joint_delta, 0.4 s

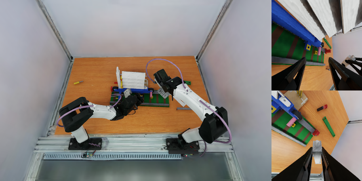R joints 30 80 68 -57 27 -16, 304 -212 177, 49 -22 -84, 54 -69 49, 20. L joints -58 97 40 27 -22 -74, 283 -36 104, 74 -50 -46, 8 -60 79, 58. Camera -173 -9 944, 52 0 -85, 0 -100 0

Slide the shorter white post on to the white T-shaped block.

R530470531628554640487 L500500500500500500501
